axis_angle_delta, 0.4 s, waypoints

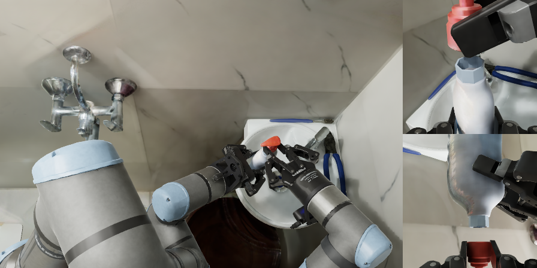R 492 -116 213, 69 61 -39, -66 75 -1, 29. L 492 -108 116, 61 -65 -45, -76 -65 -8, 41. Camera 149 35 1051, 38 2 -93, 19 -98 6

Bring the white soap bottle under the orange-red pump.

right position: 0.0 0.1 -1.3; rotation: -0.62 0.77 0.15 0.3; gripper: 0.0
left position: 0.0 0.0 0.0; rotation: 0.08 0.77 -0.63 0.1; gripper: 0.1
